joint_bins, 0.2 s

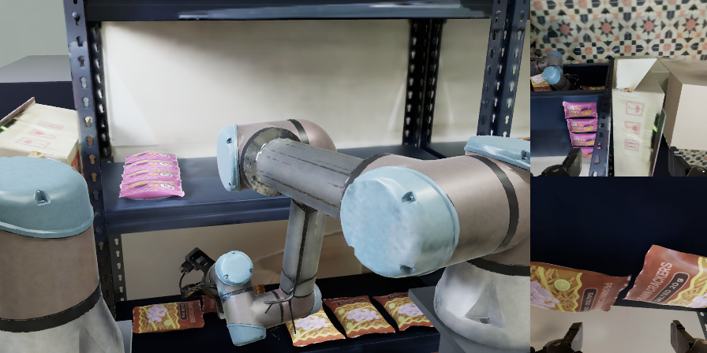R joints 105 5 72 -220 -93 3, 721 44 92, 78 15 -61, -19 98 -1, 88. L joints 71 -126 113 -102 -82 -15, 371 327 834, 45 0 -89, 2 100 1, 87. Camera -526 140 820, 93 -19 -31, -20 -98 0

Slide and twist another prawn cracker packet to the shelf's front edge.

145 141 87 169 91 161 255 128 128 128 128 128 128 255
